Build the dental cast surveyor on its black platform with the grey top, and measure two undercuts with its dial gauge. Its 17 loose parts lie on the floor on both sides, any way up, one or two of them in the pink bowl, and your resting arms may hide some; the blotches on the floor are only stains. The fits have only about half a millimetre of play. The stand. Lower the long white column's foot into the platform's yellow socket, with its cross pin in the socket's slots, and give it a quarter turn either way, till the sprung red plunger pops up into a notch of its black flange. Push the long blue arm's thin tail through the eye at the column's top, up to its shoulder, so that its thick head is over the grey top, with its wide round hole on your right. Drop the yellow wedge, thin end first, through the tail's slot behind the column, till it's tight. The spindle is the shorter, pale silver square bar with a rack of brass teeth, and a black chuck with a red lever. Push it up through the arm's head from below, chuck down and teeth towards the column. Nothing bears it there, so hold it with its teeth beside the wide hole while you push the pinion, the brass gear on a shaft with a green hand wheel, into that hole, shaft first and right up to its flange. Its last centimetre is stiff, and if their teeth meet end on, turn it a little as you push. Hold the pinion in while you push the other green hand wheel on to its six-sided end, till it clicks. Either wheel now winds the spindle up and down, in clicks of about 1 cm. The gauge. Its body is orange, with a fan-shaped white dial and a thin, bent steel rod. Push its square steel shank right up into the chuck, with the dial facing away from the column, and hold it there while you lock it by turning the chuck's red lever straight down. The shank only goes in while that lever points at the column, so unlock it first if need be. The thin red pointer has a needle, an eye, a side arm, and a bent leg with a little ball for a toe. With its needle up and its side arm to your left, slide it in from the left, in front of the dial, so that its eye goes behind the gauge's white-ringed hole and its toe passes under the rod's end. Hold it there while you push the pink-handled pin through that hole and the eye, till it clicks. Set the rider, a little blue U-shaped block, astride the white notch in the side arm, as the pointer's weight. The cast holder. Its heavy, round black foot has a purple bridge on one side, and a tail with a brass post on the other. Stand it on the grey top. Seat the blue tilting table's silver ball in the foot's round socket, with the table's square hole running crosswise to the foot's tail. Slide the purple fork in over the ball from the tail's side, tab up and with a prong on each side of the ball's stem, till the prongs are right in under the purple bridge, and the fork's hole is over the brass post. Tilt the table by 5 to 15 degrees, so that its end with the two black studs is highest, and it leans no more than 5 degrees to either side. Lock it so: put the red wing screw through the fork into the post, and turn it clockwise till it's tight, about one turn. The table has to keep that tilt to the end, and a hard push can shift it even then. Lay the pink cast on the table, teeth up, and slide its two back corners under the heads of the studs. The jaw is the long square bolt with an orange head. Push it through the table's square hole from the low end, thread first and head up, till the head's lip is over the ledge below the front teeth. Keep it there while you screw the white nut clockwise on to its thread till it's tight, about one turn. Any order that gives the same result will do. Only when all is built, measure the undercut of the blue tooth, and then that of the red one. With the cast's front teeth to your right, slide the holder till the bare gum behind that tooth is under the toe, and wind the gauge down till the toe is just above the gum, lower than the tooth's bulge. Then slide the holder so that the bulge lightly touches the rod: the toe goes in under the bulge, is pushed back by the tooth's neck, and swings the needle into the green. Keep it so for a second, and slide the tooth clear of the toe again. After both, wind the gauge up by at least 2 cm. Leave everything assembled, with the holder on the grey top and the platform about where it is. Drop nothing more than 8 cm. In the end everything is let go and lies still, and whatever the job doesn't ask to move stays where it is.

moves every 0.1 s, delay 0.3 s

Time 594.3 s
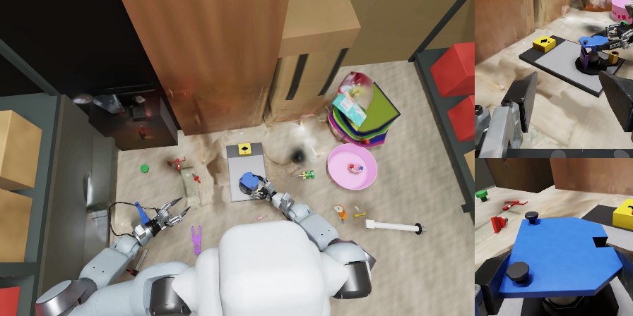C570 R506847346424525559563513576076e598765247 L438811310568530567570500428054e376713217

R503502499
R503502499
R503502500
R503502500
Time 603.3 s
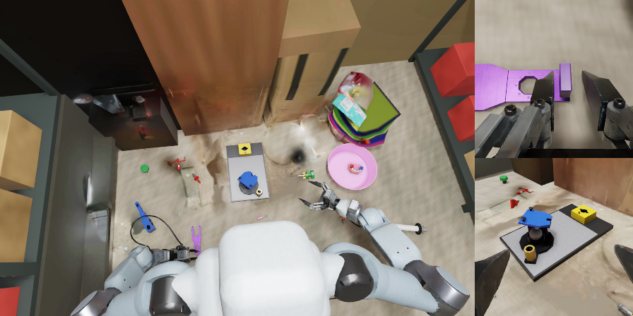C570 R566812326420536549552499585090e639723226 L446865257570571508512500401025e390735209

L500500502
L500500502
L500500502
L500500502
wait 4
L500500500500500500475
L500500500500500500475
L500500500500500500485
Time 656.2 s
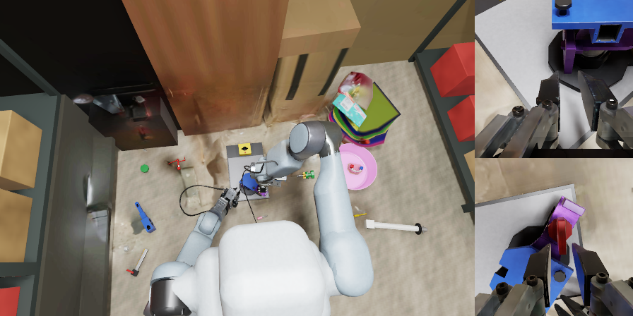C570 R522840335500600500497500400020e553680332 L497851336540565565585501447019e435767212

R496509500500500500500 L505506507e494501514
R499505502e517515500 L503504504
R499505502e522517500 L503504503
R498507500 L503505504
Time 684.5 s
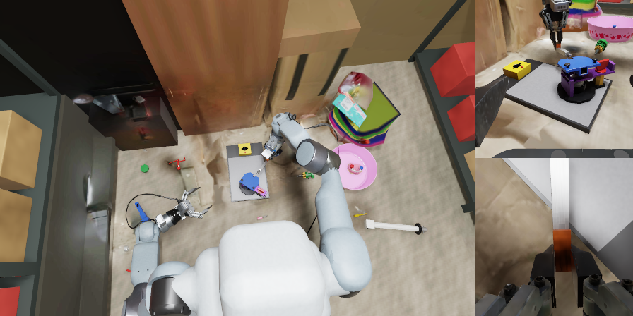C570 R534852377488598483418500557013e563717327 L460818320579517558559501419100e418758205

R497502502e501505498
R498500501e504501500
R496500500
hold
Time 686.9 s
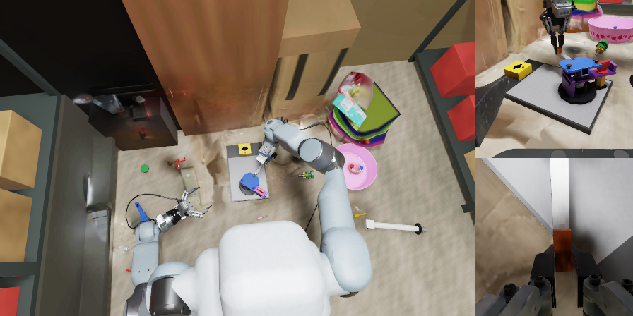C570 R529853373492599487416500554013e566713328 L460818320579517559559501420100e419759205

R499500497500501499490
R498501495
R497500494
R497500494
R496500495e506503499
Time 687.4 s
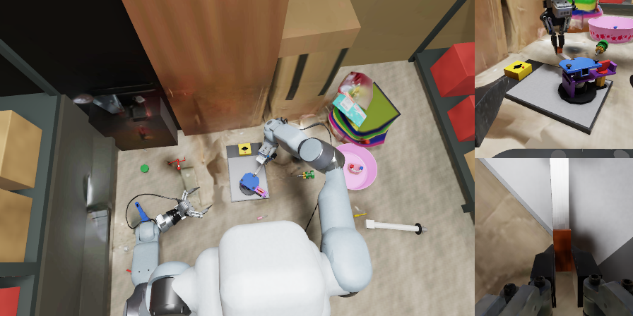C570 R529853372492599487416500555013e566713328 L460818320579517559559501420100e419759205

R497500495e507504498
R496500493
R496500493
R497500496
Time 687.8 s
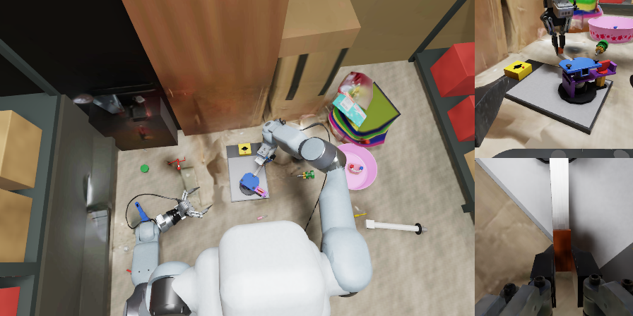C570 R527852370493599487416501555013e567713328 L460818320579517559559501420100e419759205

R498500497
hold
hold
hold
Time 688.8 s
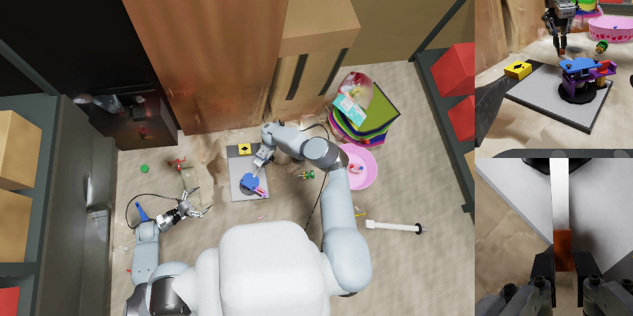C570 R526852368492599487417501555013e569712328 L460818320579517559559501420100e419759205

R497499495e508503498
R496499494e510504498
R494499492
R495499494
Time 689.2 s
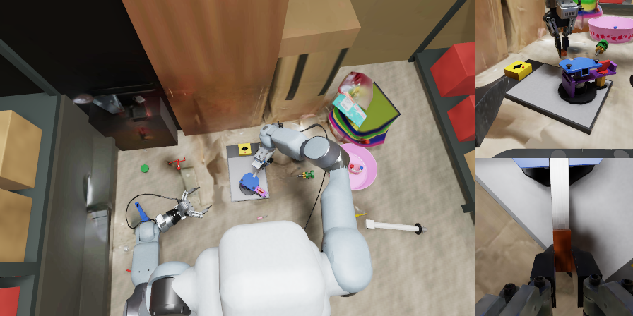C570 R524851366493599487416501555013e569711329 L460818320579517559559501420100e419759205

R498500497
hold
hold
R498499497
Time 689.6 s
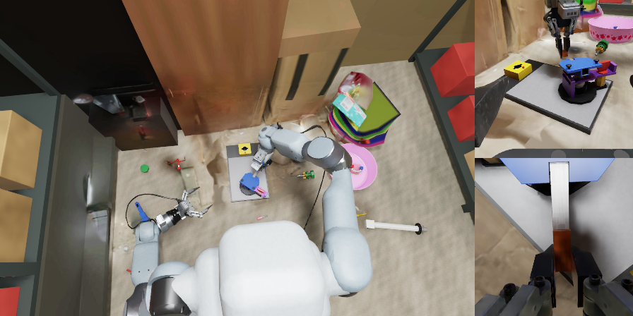C570 R523851364492599487417501555013e571712328 L460818320579517559559501420100e419759205

R496499494501501501490
R495499493
R495499492
R495499493
R496499494e508503498
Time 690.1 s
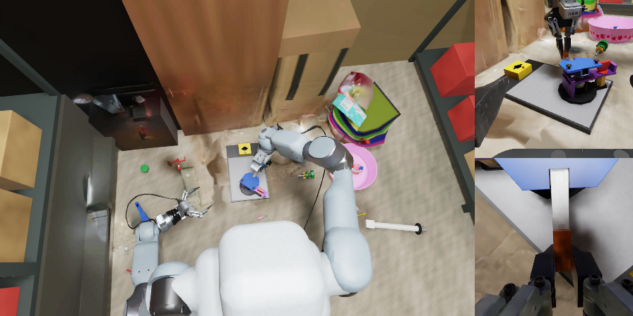C570 R522851362492599488417500556013e572711328 L460818320579517559559501420100e419759205

R496498494e509504497
R496499495
R496500496
R498500498
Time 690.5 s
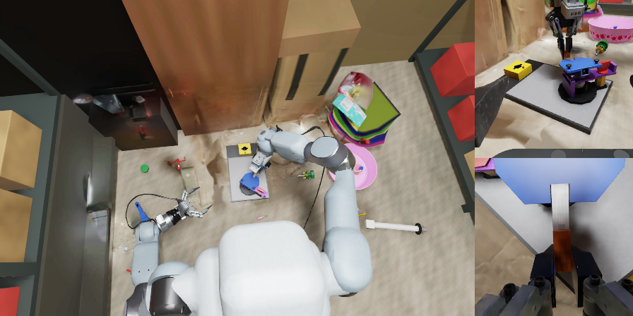C570 R521850361492599489417500556013e574711328 L460818320579517559559501420100e419759205

R498500498
R498500499
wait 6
R499500499501500500514
R500500499501500500510
R500500500500500500508
R503500503
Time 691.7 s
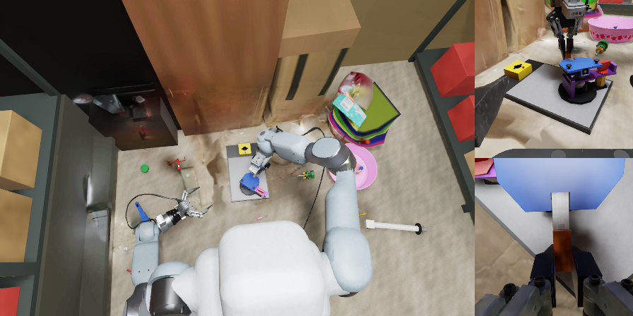C570 R520850359491599488417499556013e575712328 L460818320579517559559501420100e419759205

R503500503
hold
hold
hold
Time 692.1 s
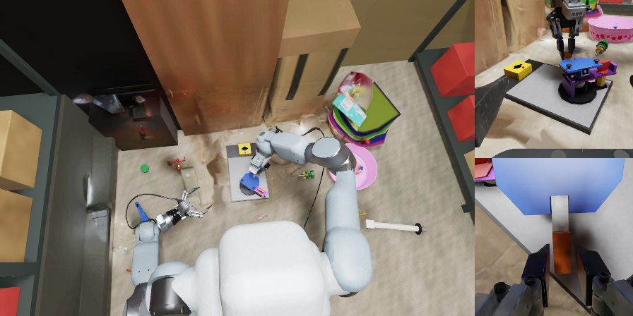C570 R520850359491599488417499556022e575712328 L460818320579517559559501420100e419759205

hold
R502490501
R503479502
R507470505501505501500
R511467504501510501500
R516477501500515501500
R515487499500517502500
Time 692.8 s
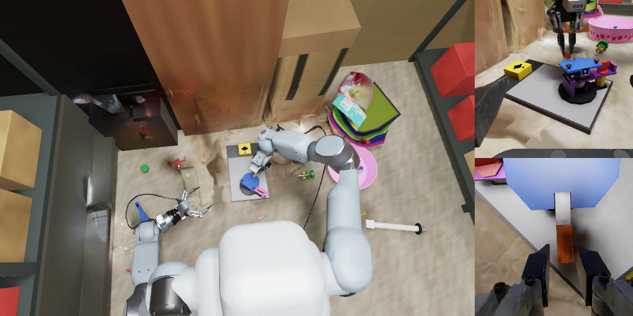C570 R521845360491599489418499557022e578708328 L460818320579517559559501420100e419759205

R517494498500518502500
R517494498500518502500
R517494499501518501500
R517494499501518501500
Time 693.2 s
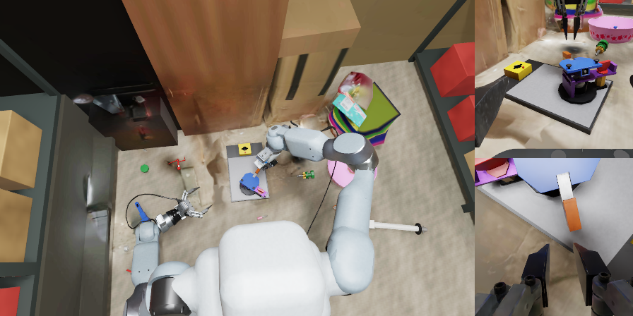C570 R528838360488599491433498574022e590702327 L460818320579517559559501420100e419759205

R517494498500518502500
R519495499500519502500
R521497498500519501500
R521497497500518501500
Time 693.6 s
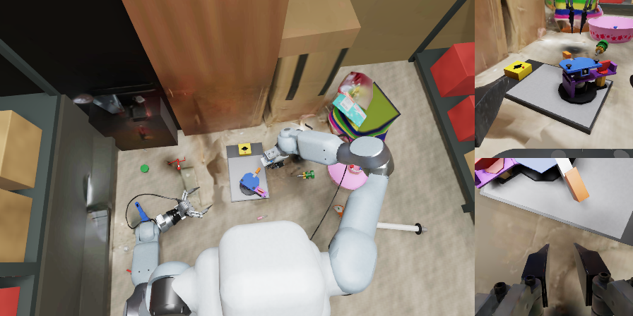C570 R536835360485599496455496589022e601701322 L460818320579517559559501420100e419759205

R522498498500518502500
R524498499501519502500
R526500498501519501500
R525500497500518501500
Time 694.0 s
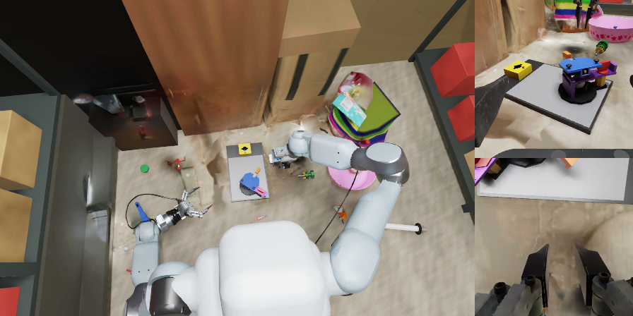C570 R545834360482598501482496598022e611701316 L460818320579517559559501420100e419759205

R526500498500518501500
R528500500500518501500
R529501499500519501500
R529501499500519501500e515495485
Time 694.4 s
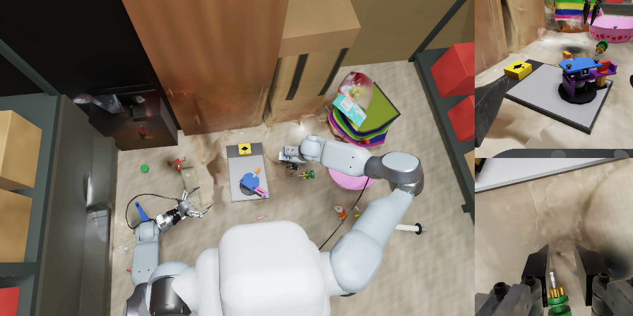C570 R556833360482598507510495599022e620702308 L460818320579517559559501420100e419759205

R530502499500518501500e513493487
R533503500501518501500
R536504500500519501500
R536505498500518500500
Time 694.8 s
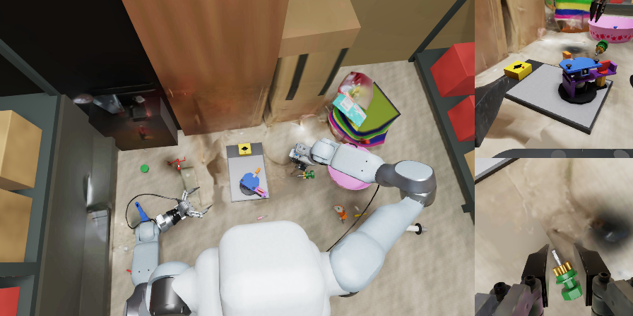C570 R567834361483598512537495593022e627702301 L460818320579517559559501420100e419759205

R536504501501518500500e509495489
R537505500500519501500e508493490
R525504500500511500500
R526503501500511500500
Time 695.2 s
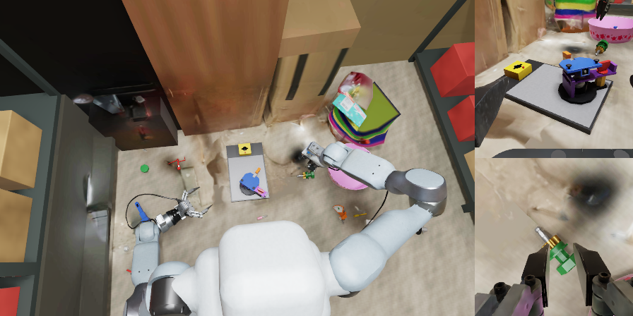C570 R580835361485597517561495579022e632701295 L460818320579517559559501420100e419759205

R529505499500515501500
R527504500500511499500
R525505500500511500500e502495499
R529505502500515501500e502495498
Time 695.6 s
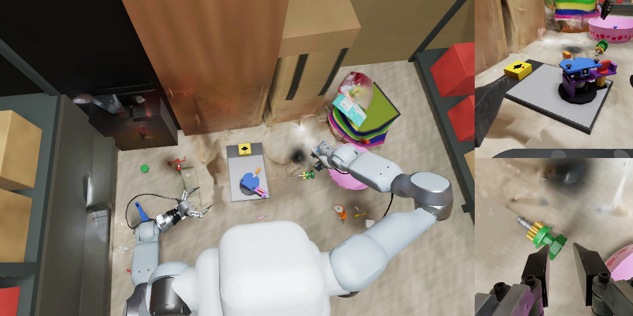C570 R591836362487597520576496565022e635700292 L460818320579517559559501420100e419759205

R529505501500511499500
R529504501501511499500
R531506500500514500500
R529505500500511500500
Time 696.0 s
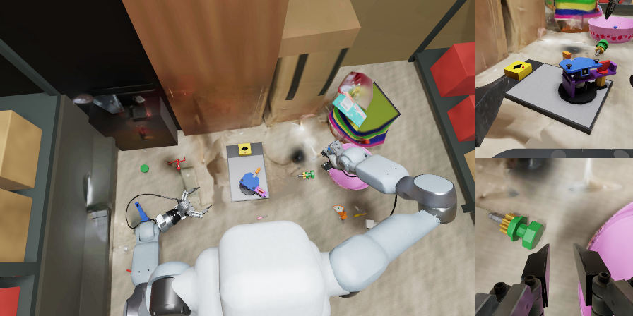C570 R602838362490597522586497550022e636699290 L460818320579517559559501420100e419759205

R530505501500511500500
R533507501500514501500e500498501
R532506501500512500500e499498502
R533507500500511499500
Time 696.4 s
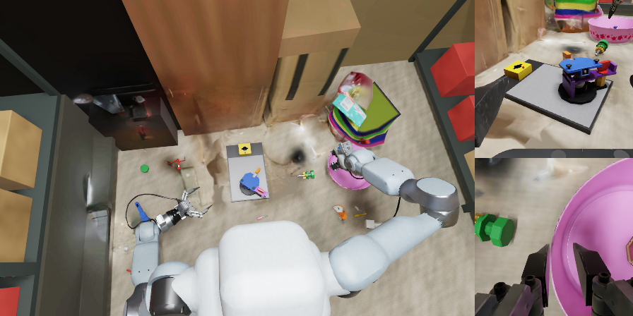C570 R612840363494597524594498535022e637700288 L460818320579517559559501420100e419759205

R532507503501514500500
R531507500500512499500
R531507500500512500500
R530507502500513501500
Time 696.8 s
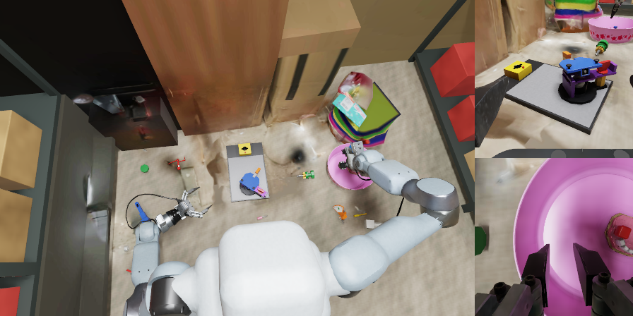C570 R624842363497597525599499517022e637700287 L460818320579517559559501420100e419759205

R530507501500511500500
R516504501500506499500
R512504500500505500500
R512504501500506501500e496500506
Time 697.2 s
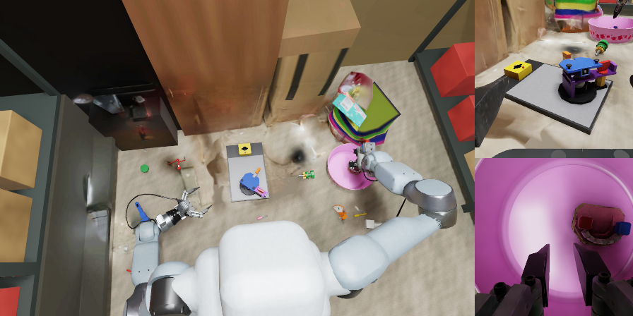C570 R637845364501597526600500499022e637702287 L460818320579517559559501420100e419759205

R515503500500505500500e496500506
R513502500500504499500
R509502501500504500500
R507503500
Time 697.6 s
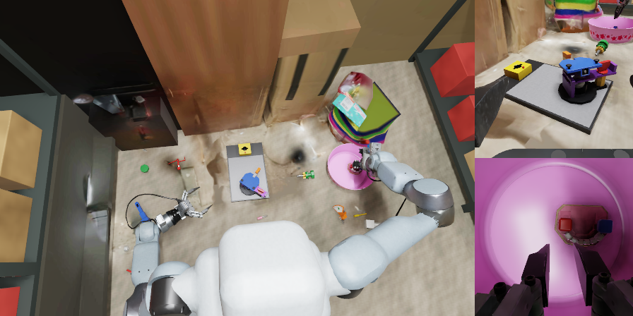C570 R643846364502597526599500490022e636703288 L460818320579517559559501420100e419759205

R506503500499502500500
R506503500500503500500
R506502500500503500500
R505502499
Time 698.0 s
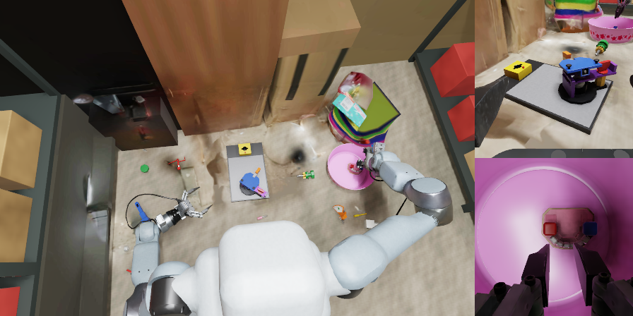C570 R647847365504597526599500485022e636704289 L460818320579517559559501420100e419759205

R502501500
R498501500
R498501499
R498501499
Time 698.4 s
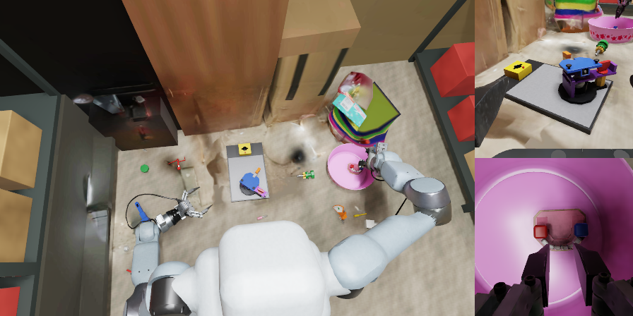C570 R649847365505597526598500482022e635704289 L460818320579517559559501420100e419759205

R498501499
R498501499
R498501499
R498501499
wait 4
R501505502500500500540
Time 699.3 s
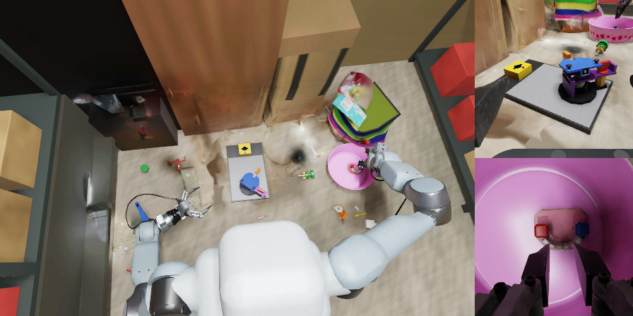C570 R649847364505597525598500482022e635705289 L460818320579517559559501420100e419759205

R502510503500500500540
R503513503501500500540
R506513503501500500535
R506516503500500500523
R505516504500501499512
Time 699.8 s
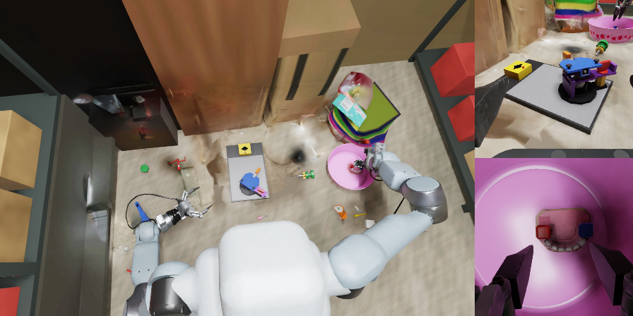C570 R648850365504597525598501482057e634707291 L460818320579517559559501420100e419759205

R505513503
R505509503
R505507504
R503507503
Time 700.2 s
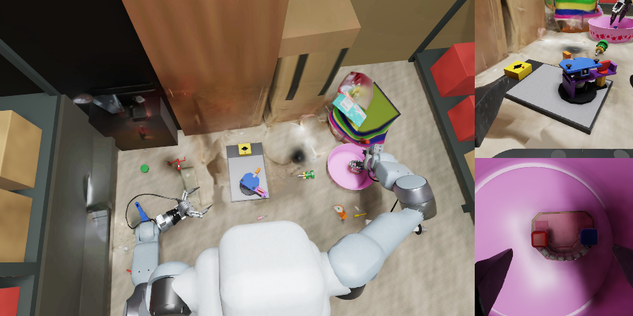C570 R649856366504597525598501482086e630712294 L460818320579517559559501420100e419759205

R502507503
R502507502
R503506503
R503504502
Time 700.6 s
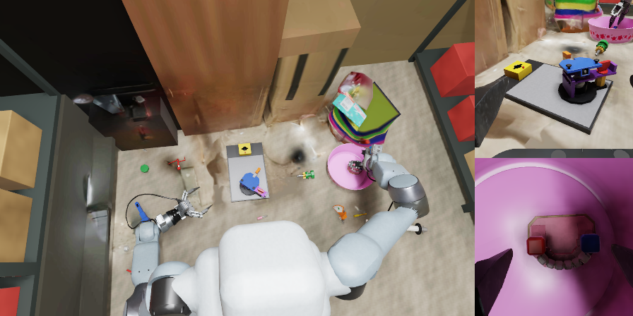C570 R650860367504597525598500482086e627717295 L460818320579517559559501420100e419759205

R503502501
R502500501
hold
hold
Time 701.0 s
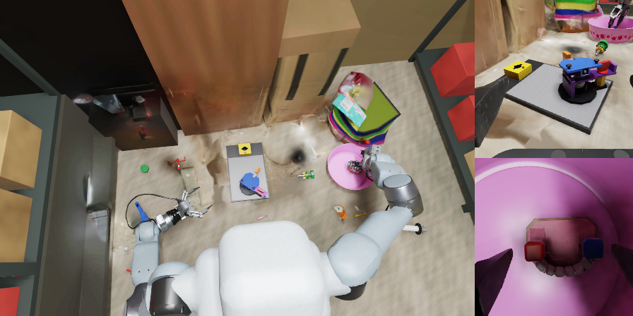C570 R650862368505597525598500482086e625719296 L460818320579517559559501420100e419759205

hold
R501499501500500500467
R500499501500500500467
R500500501501500500475
R500500501501500500487
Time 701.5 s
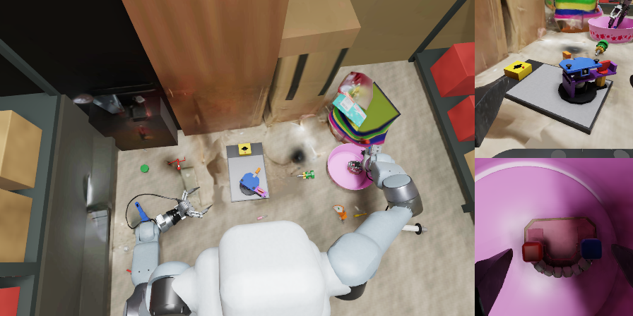C570 R650862368505597525598500481082e625719296 L460818320579517559559501420100e419759205

R501499500500500500486
R501499499500500500486
hold
hold
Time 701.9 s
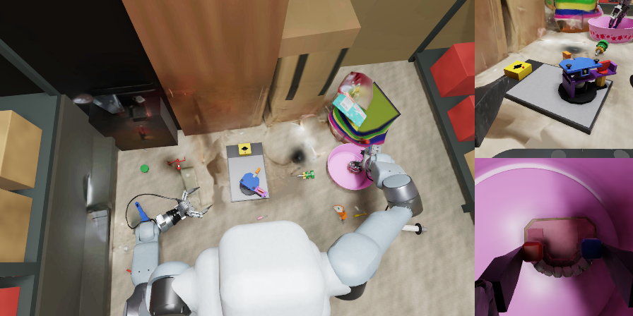C570 R650862368505596526598500482067e625719296 L460818320579517559559501420100e419759205

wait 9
R501485500
R501470500
R499456502
R494451501
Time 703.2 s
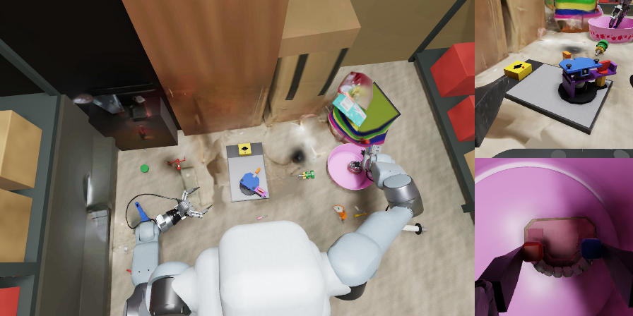C570 R650861368505596526598500482067e626717295 L460818320579517559559501420100e419759205

R480456501500493502490
R470463499501487502490
R463480497501484503490
R467493496500486503490
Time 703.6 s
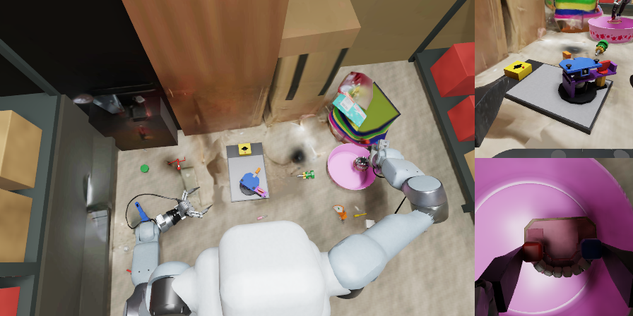C570 R651844368505596526599499483067e635704290 L460818320579517559559501420100e419759205

R474499496500488502490
R485499498500493501490
R489500498500495501490e498494505
R488500497500494501490e498494506
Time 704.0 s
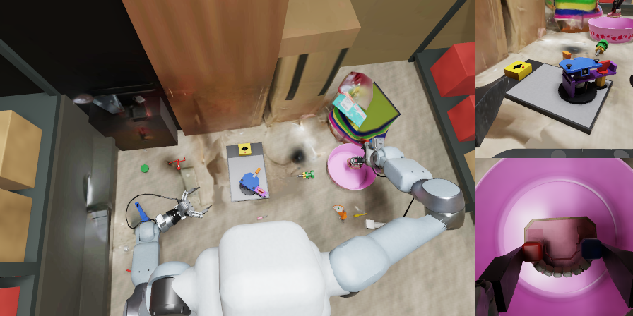C570 R640836367498596527600502503067e639697286 L460818320579517559559501420100e419759205

R487500498500494501490
R488500499500495501490
R489500499500495500490
R489500499500495500490
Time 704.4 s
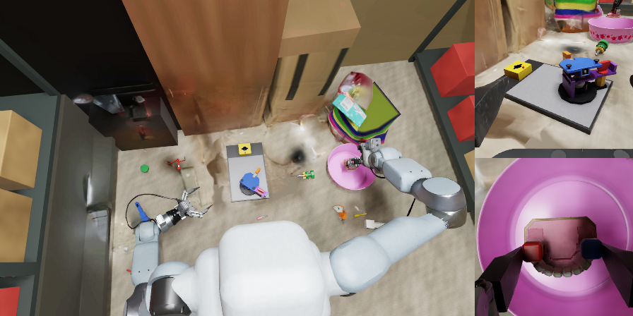C570 R636836366495596527599502511067e639695287 L460818320579517559559501420100e419759205

R489500499500496501490
R490501499500496501490
R493501499
R496501500
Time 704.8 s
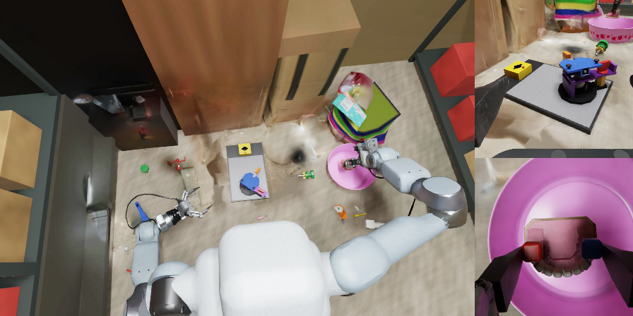C570 R632836365493596527598502518067e639695287 L460818320579517559559501420100e419759205

R497500500
R497500500
R497501500
R498501500
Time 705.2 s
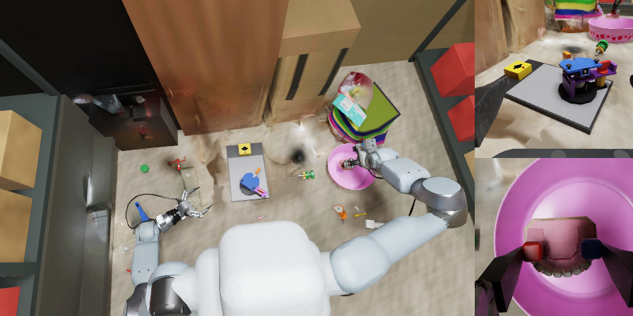C570 R631836365492596527598503520067e639694287 L460818320579517559559501420100e419759205

hold
R498501500
R498501500
R498501500
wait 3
R495500503500498500490e498501503
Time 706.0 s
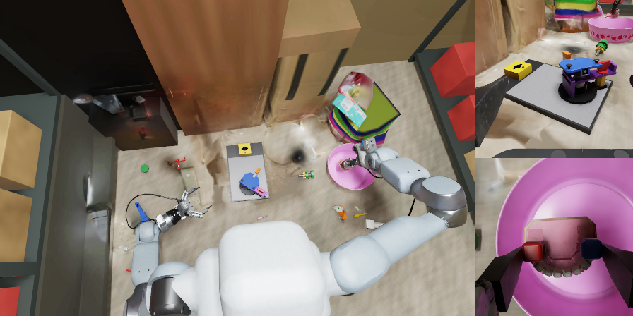C570 R630836365491596527598503521067e638695287 L460818320579517559559501420100e419759205

R481500513502492501490e494502510
R460500526505484501490e489504519
R438498536508476501490e482506527
R416496539509469503490e476506533
R399495535509463504490e469507538
R387494525509458504490e463507540
